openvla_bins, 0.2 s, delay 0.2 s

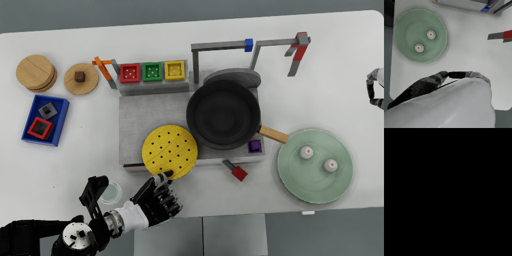R 348 -55 689, -16 25 95, -21 -95 22, 0, tips -1 134 189, -1 159 210, -15 120 159, -37 126 154, -58 132 150. L -44 100 790, 60 -79 15, 28 38 88, 7, tips 6 113 199, 7 156 212, 18 115 159, 40 119 155, 62 123 151. Camera 866, -3 -30 -95

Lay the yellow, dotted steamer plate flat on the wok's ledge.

128 128 128 128 128 128 0 128 128 128 128 128 128 128 128 128 128 128 128 128 128 128 126 129 125 128 128 128 0 128 128 128 128 128 128 128 128 128 128 128 128 128 128 128
